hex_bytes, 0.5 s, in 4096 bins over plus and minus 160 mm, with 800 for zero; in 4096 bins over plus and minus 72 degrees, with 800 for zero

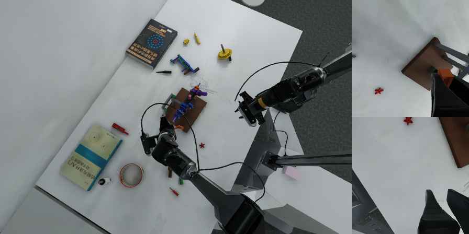R 270 730 210, -34 94 -5, -53 -15 84, 25. L -31 726 137, 1 91 42, -24 -41 88, 14. Camera 876, 0 97 26, 100 0 0

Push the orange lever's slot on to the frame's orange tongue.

808810832803806806BBE1A17EF9248055F070CFFF
